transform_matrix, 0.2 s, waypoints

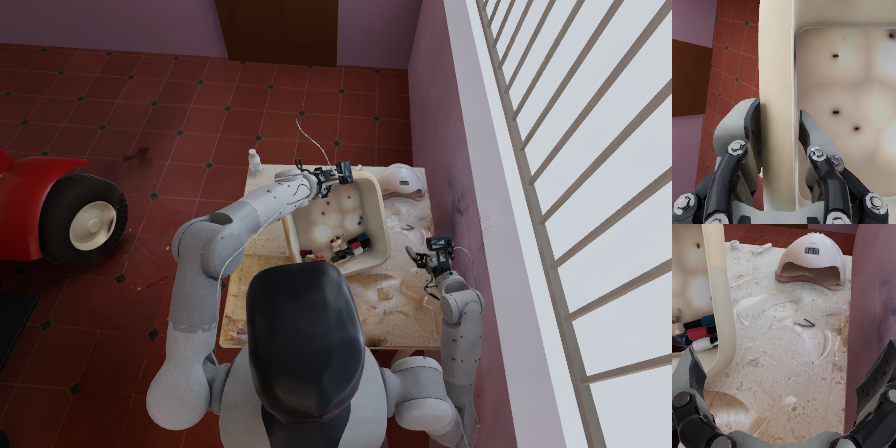R 458 -349 201, 94 24 -25, 24 -97 -1, 126. L 642 -42 273, 64 -44 -63, -76 -25 -60, 27. Camera -101 -44 1213, 52 -2 -85, 1 -100 2
right matrix: 0.248 0.241 0.938 0.458 0.049 -0.971 0.236 -0.349 0.967 -0.012 -0.253 0.201; gripper: 0.126
left matrix: -0.101 -0.763 0.639 0.642 -0.865 -0.249 -0.435 -0.042 0.491 -0.596 -0.635 0.273; gripper: 0.027

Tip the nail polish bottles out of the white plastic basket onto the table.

left matrix: -0.240 -0.694 0.679 0.623 -0.865 -0.165 -0.474 -0.059 0.440 -0.701 -0.561 0.298; gripper: 0.000
